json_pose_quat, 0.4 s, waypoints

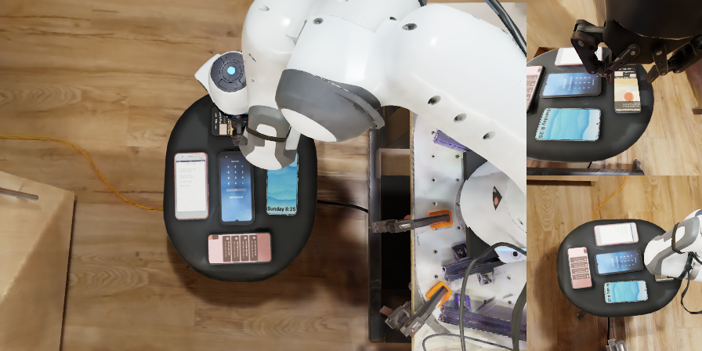R 436 -218 -404, -1 0 -100, 0 -100 0, 81. Camera 382 62 856, 0 -12 -99, -100 0 0
{"arm": {"position": [0.436, -0.218, -0.404], "rotation": [0.001, -1.000, 0.001, 0.003], "gripper": 0.081}}

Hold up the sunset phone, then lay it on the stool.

{"arm": {"position": [0.436, -0.221, -0.456], "rotation": [0.001, -1.000, 0.001, 0.001], "gripper": 0.089}}
